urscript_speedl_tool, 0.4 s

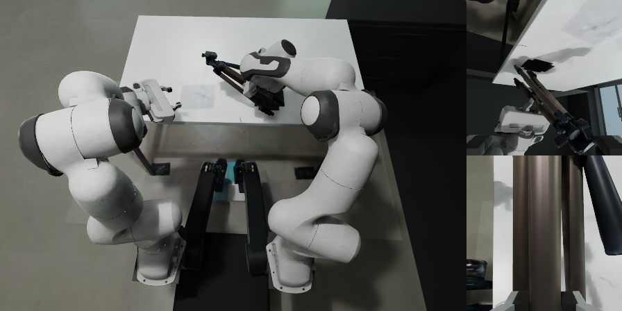R 64 918 840, -48 85 22, 24 -11 96, 19. L -230 860 702, 83 30 48, -50 -1 87, 74. Camera 1116, 1 89 46, 100 -1 0

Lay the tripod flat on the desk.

speedl(in_tool([-0.008, -0.032, 0.123, 0.15, -0.67, -0.19]), a=5) # right
rq_move(255) # right
speedl(in_tool([-0.001, -0.002, 0.006, 0.00, 0.00, 0.00]), a=5) # left
rq_move(4) # left
